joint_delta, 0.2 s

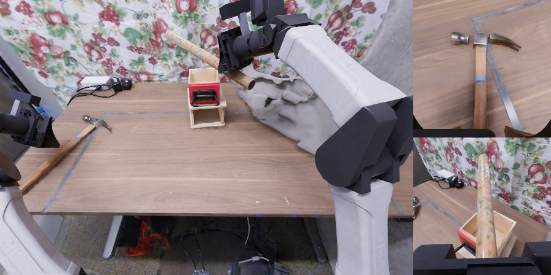R joints 17 127 138 -39 -19 -12, 557 -31 275, 70 55 -46, 64 -77 4, 30. L joints 43 140 131 -62 33 57, 428 568 79, 58 -20 -79, -34 -94 -1, 61. Camera 6 23 545, 69 1 -73, 0 -100 -1

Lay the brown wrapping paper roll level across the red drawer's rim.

R501526457530513511470 L500500500500500500501
